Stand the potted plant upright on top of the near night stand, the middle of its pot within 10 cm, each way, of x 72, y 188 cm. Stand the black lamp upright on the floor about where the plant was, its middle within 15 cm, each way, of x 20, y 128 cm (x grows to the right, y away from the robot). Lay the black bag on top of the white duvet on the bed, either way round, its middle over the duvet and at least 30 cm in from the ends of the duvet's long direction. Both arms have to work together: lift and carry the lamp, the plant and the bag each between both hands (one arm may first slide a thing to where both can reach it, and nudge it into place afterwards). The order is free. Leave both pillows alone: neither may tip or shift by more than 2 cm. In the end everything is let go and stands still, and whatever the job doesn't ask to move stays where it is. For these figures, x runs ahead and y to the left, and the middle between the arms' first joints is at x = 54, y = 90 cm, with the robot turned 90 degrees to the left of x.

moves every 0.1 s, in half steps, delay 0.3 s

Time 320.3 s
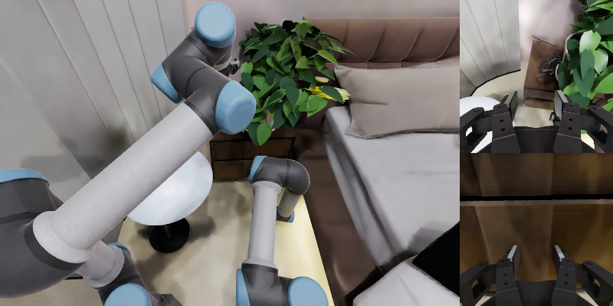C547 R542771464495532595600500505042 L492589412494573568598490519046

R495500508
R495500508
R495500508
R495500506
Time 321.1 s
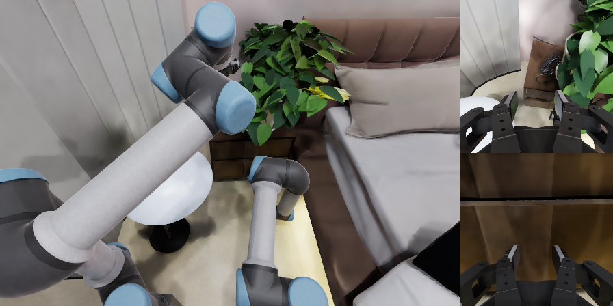C547 R542771465495531595600500505042 L492589412494573568598490519046

R495500508
R495500508
R495500508
R495500508
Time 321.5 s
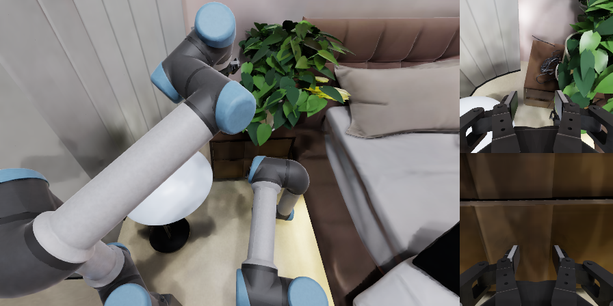C547 R542771466495531595600500505042 L492589412494573568598490519046

R495500508
R495500508
R495500508
R495500508
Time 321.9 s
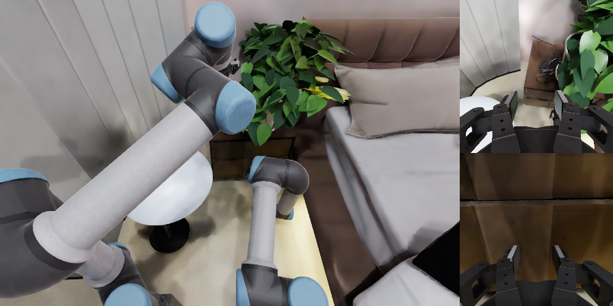C547 R542771467495531595600500505042 L492589412494573568598490519046

R495500508
R495500510
R495500510
R495500510
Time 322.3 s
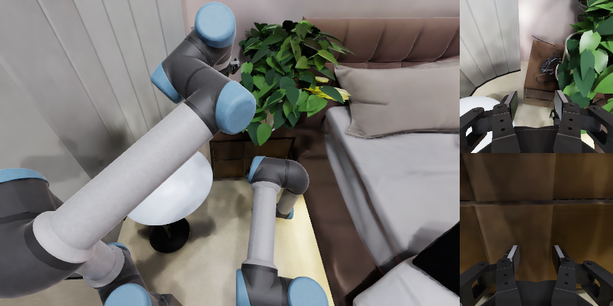C547 R542771468495531595600500505042 L492589412494573568598490519046

R495500508
R495500508
R496498504
R496498500
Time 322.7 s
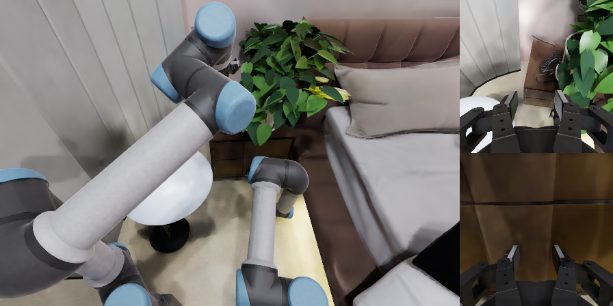C547 R542771469495531595600500505042 L492589412494573568598490519046

R496498498
R496496496
R495496494
R495496492
R497494492
R497494492
R497492492
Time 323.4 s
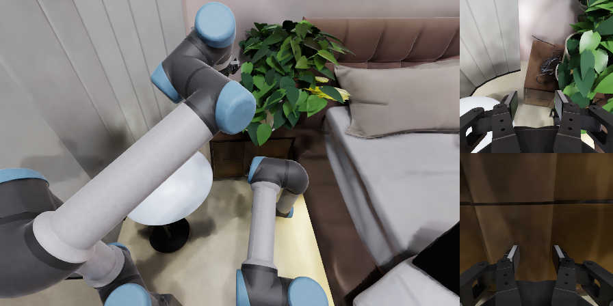C547 R542771469495532595600500505042 L492589412494573568598490519046

R497490492
R497490492
R497490494
R499488494
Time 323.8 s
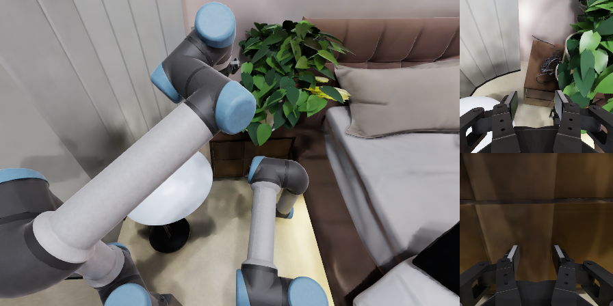C547 R542771468495532595600500505042 L492589412494573568598490519046

R499488494
R499488494
R499488494
R499486494
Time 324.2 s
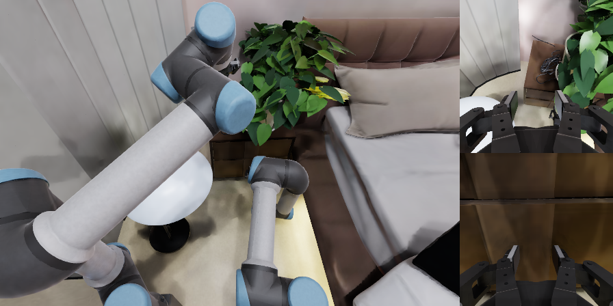C547 R542771467495532595600500505042 L492589412494573568598490519046

R499486494
R499486494
R499486494
R499488494
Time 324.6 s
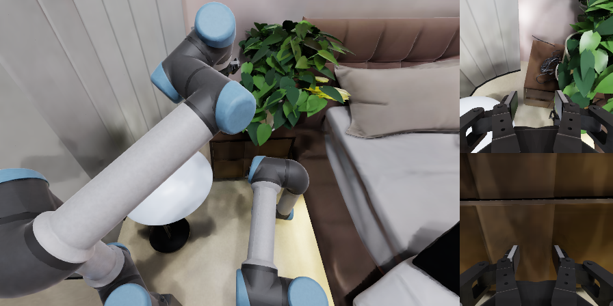C547 R542771466495532595600500505042 L492589412494573568598490519046

R499488494
R499488494
R499488494
R502488496
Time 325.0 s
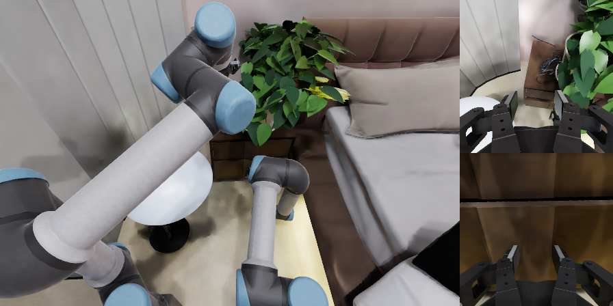C547 R542771465495532595600500505042 L492589412494573568598490519046

R502486496
R501486494
R501486494
R499488494
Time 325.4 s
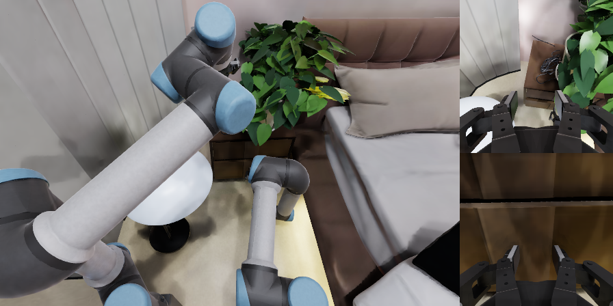C547 R542770464495532595600500505042 L492589412494573568598490519046

R499488494
R499488494
R499488494
R500488496
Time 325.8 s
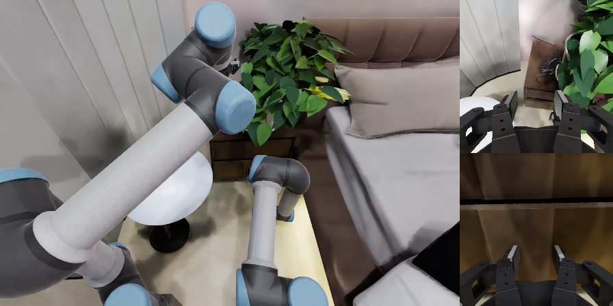C547 R542770463495532595600500505042 L492589412494573568598490519046

R500488496
R500486496
R502486496
R501486494
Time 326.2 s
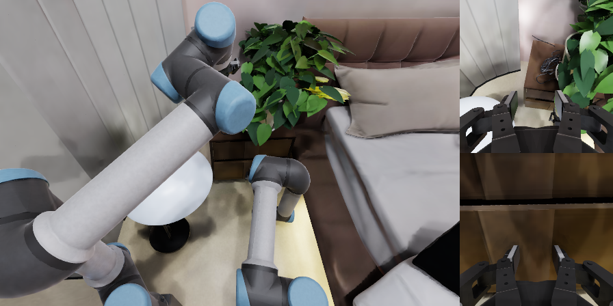C547 R542770463495532595600500505042 L492589412494573568598490519046

R501486494
R499486494
R499486494
R500486496
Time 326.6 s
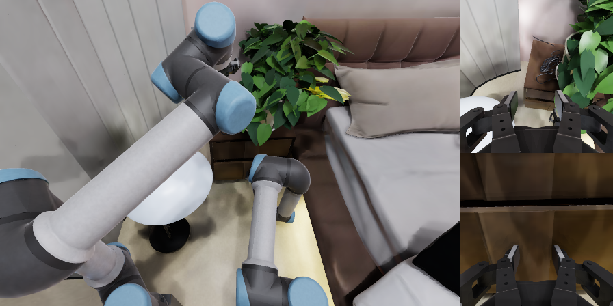C547 R542769462495532595600500505042 L492589412494573568598490519046

R500486496
R500486496
R499486494
R499486494
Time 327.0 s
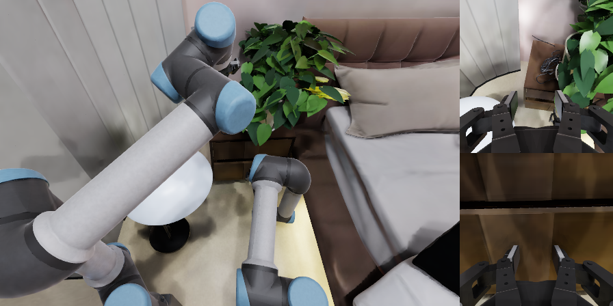C547 R542768461495532595600500505042 L492589412494573568598490519046

R501486494
R501486494
R501488494
R500488496
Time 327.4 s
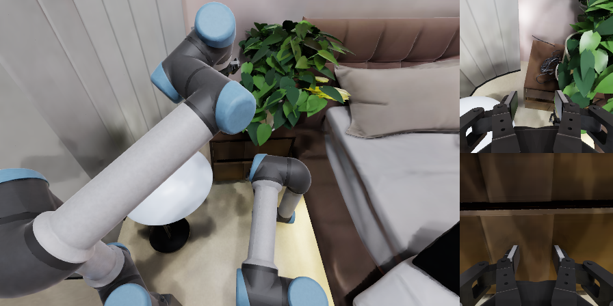C547 R542768460495532595600500505042 L492589412494573568598490519046

R500488496
R500486496
R499486494
R499486494
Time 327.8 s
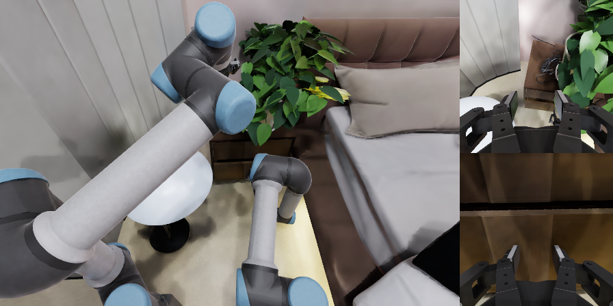C547 R542767459495532595600500505042 L492589412494573568598490519046

R499486494
R499486494
R501486494
R501486494
